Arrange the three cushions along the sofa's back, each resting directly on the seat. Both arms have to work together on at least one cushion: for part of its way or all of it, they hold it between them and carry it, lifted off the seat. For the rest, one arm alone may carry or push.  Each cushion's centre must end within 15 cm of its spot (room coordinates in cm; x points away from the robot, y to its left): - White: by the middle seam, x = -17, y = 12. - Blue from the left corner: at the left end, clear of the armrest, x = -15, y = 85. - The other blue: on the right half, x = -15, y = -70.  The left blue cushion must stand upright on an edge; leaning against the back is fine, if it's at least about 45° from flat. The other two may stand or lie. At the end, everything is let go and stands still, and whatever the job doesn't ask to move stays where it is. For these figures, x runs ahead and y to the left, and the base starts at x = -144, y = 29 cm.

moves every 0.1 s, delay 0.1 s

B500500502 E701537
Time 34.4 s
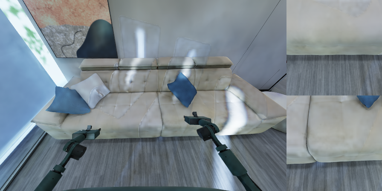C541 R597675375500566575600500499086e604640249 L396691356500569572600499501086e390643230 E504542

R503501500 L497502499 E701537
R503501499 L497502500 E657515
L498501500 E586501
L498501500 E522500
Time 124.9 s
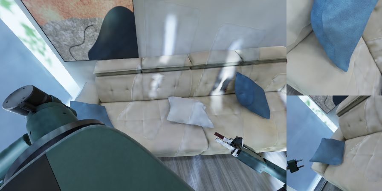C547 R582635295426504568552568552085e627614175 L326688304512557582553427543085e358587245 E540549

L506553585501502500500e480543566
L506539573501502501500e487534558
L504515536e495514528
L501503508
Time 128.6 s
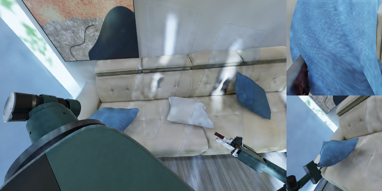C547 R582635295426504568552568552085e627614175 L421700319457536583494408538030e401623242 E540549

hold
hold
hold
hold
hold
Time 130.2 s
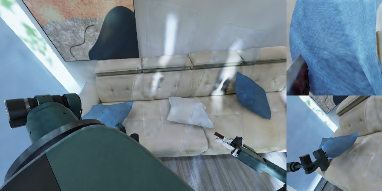C547 R582635295427504568552568552085e627614175 L427694342433537564492411544030e418636263 E540549

L532479541487487496490e542510555
L533478535487490494490e538504550
L531480528488494494490e532499541
L526483521490497494490e525497532
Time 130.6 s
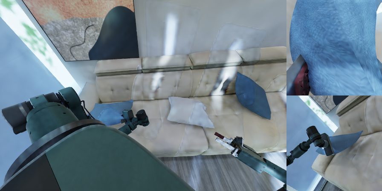C547 R582635295427504568552568552085e627614175 L439686358426551543480422559030e433640284 E540549

L517489512494498496490e515497519
L506496505e506499508
L502499502
hold
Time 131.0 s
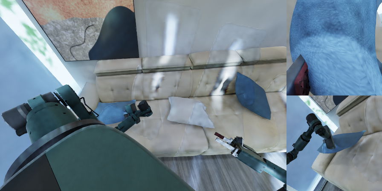C547 R582635295427504568552568552085e627614175 L445682362427558537475427564030e440639291 E540549

hold
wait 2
L501500503499501500490e500500502
L503500510495504502490e502500511
L506499520491507504490e505498522
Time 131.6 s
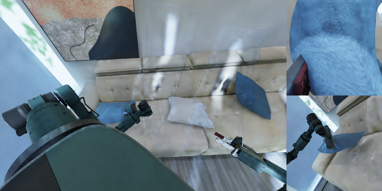C547 R582635295427504568552568552085e627614175 L445682363427558537477429566030e440639293 E540549

L509497528488508506490e508496532
L509494536485510508490e510493541
L508491542483511508490e510489547
L505487544481510508490e511485550
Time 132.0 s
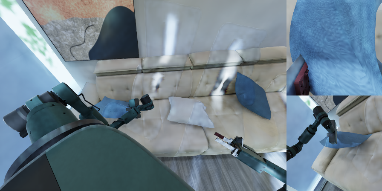C547 R582635295427504568552568552085e627614175 L448681376426558535494443582030e443637307 E540549

L503482545480509508490e511480552
L500480543479508507490e510476552
L497478541478507505490e509473549
L496477535479506503490e507472544
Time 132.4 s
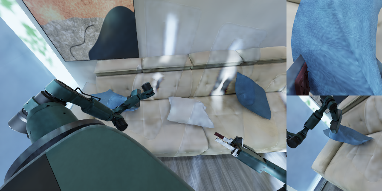C547 R582635295427504568552568552085e627614175 L448673394423558527510469595030e447629328 E540549

L496478528481505502490e505473537
L496480522484504501490e505475530
L497485516488503500490e502482521
L499491509493502500490e502489513
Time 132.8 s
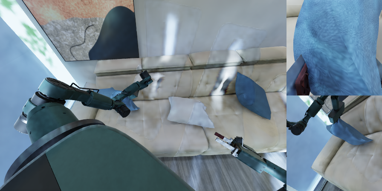C547 R582635295427504568552568552085e627614175 L446665405424563517518496598029e449619342 E540549

L500496503e500496505
hold
hold
hold
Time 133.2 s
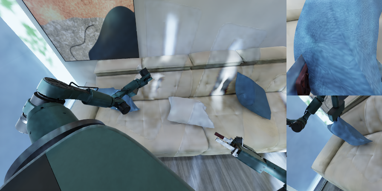C547 R582635295427504568552568552085e627614175 L446664406424563515520500598029e449616345 E540549

hold
L500501500500500500540
L500501500500500500540
L500500500499500500540
L500500500500500500530
L500500500500500500512
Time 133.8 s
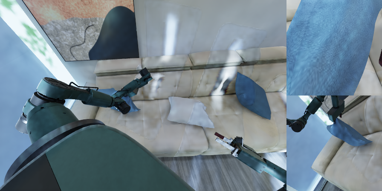C547 R582635295427504568552568552085e627614175 L446663406424563515519500598078e449616345 E540549

hold
hold
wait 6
L500502506504499499500e501500500
L500504522513499498500e503499499
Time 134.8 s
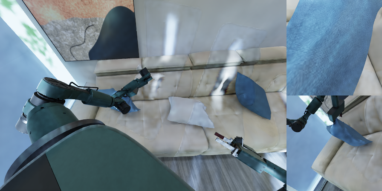C547 R582635295427504568552568552085e627614175 L446663407424563515519499598085e450616345 E540549

L502504539523499498500e506498498
L504503547528499496500e508497498
L506502548529501494500e507498497
L508501540523503495500e506499497
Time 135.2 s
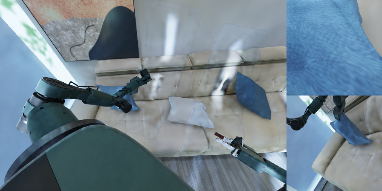C547 R582635295427504568552568552085e627614175 L446664424426557536516463592085e451615345 E540549

L506501525514502497500e505498499
L503500509505501499500e502499500
hold
hold
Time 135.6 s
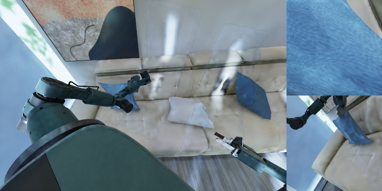C547 R582635295427504568552568552085e627614175 L448664433429553547516448584085e453614344 E540549

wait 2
L502494500e501500500
L506477500501500501500e502499500
L511457498501500502500e505499499
L514444493501500502500e507498498
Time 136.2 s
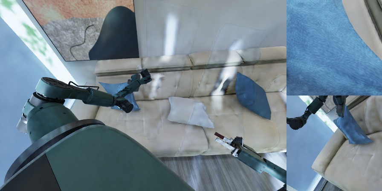C547 R582635295427504568552568552085e627614175 L450658433429552547517447583085e453614344 E540549

L514439487e507498498
L513443482e506498498
L511451479500499498500e506498498
L508463480499500497500e506498498
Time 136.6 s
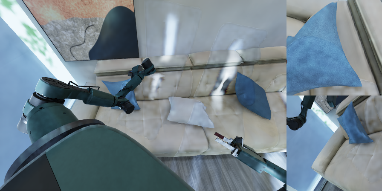C547 R582635295427504568552568552085e627614175 L455633426428551547517447583085e456613343 E540549

L505479486e503499499
L502493494e501500500
hold
hold
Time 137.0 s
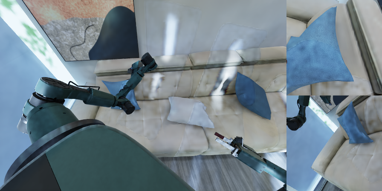C547 R582635295427504568552568552085e627614175 L457624422429553547516447583085e458613343 E540549

hold
hold
hold
hold
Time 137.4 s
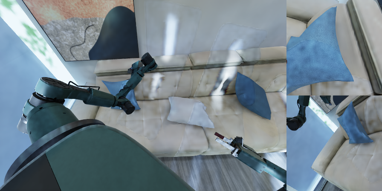C547 R582635295427504568552568552085e627614175 L457624422429553547516447583085e458613343 E540549

hold
hold
hold
hold
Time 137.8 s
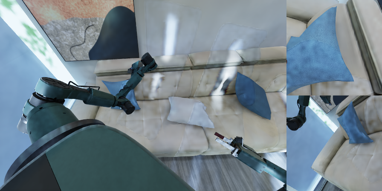C547 R582635295427504568552568552085e627614175 L457624422429553547516447583085e458613343 E540549

hold
hold
hold
hold
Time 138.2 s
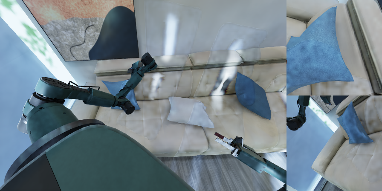C547 R582635295427504568552568552085e627614175 L457624422429553547516447583085e458613343 E540549

done
